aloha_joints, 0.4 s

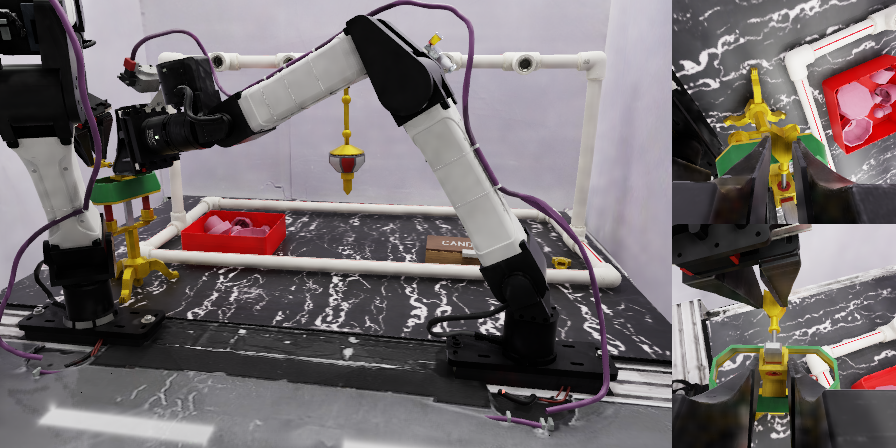R joints 78 122 96 16 8 2, 153 320 220, 33 93 -18, 94 -34 0, 22. L joints 29 57 70 -76 -4 -45, 172 388 229, 35 27 -89, 91 -30 27, 20. Camera -589 -155 383, 94 15 -31, 16 -99 0
[0.506, 0.998, 1.226, -1.333, -0.077, -0.777, 0.21, 1.368, 2.132, 1.678, 0.284, 0.136, 0.029, 0.24]

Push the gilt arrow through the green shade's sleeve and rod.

[0.485, 0.996, 1.224, -1.333, -0.078, -0.780, 0.07, 1.368, 2.132, 1.678, 0.283, 0.136, 0.029, 0.09]
